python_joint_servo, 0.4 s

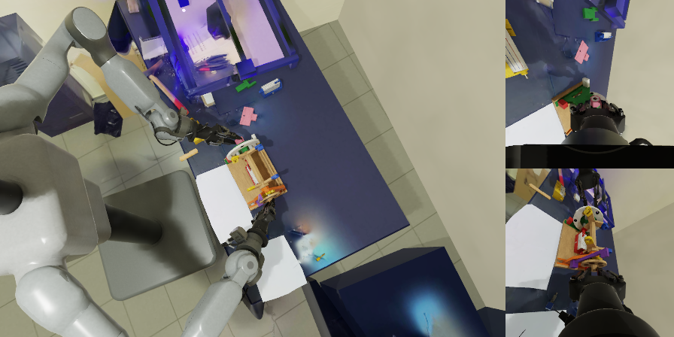R joints 6 27 -67 92 8 3 -15, 594 -157 136, 56 57 -61, 70 8 71, 19. L joints -16 -39 91 -105 161 -28 21, 561 104 138, 79 -35 -50, 56 7 83, 32. Camera 461 -308 1344, 9 23 -97, 93 -36 0
right.servo_j([0.101, 0.476, -1.163, 1.613, 0.147, 0.056, -0.259])
right.gripper.move(0.019)
left.servo_j([-0.281, -0.688, 1.582, -1.839, 2.804, -0.483, 0.367])
left.gripper.move(0.032)

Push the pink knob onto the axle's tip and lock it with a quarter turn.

right.servo_j([0.101, 0.476, -1.163, 1.613, 0.147, 0.057, -0.260])
right.gripper.move(0.000)
left.servo_j([-0.190, -0.771, 1.690, -1.764, 2.873, -0.530, 0.746])
left.gripper.move(0.000)
